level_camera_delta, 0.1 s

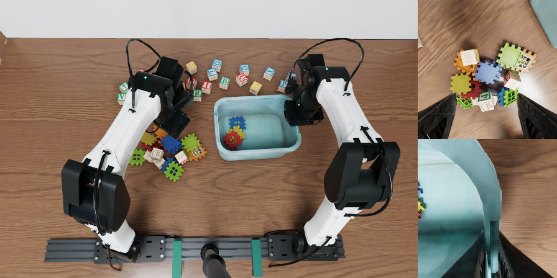R 278 790 346, -1 100 -2, 100 1 7, 13. L -102 752 320, 3 100 8, 82 2 -57, 69. Camera 893, 2 94 35, 100 -2 0

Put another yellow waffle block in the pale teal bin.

R500500500500500500493 L435530497490489504501
